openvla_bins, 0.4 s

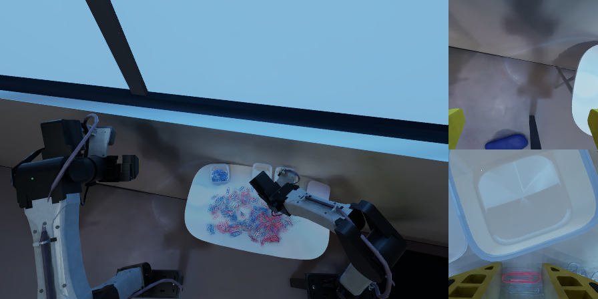R 202 164 912, 24 2 97, 88 43 -22, 30. L -295 41 637, 0 -2 100, 100 -1 0, 94. Camera 898, -1 -46 -89

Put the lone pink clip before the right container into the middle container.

128 129 128 128 129 127 72 128 128 128 128 128 128 255
